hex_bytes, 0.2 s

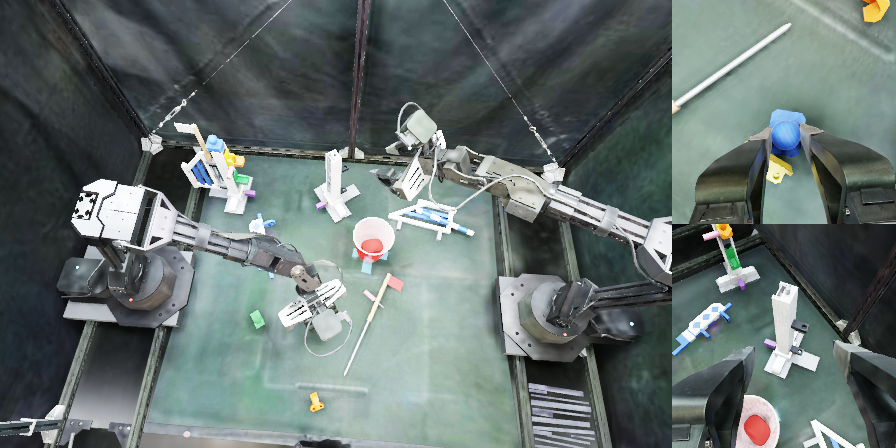R 103 679 453, -71 53 46, 55 0 84, 60. L -11 927 157, 26 87 -42, -85 0 -53, 21. Camera 984, 1 91 42, 100 -1 0

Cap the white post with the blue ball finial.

8008008008008008000007FB800802800800800FFF
